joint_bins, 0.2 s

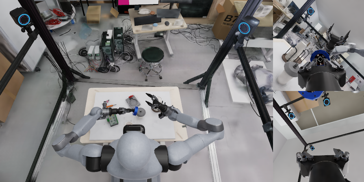R joints 9 32 -83 94 -52 -42 70, 450 -85 416, 25 79 56, -94 6 32, 89. L joints 34 -37 21 -88 -80 23 53, 428 25 240, 8 -100 -3, -69 -8 72, 24. Camera -157 -11 1459, 54 0 -84, -1 -100 0

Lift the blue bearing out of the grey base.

88 130 170 115 82 128 112 255 128 128 128 128 128 128 128 0
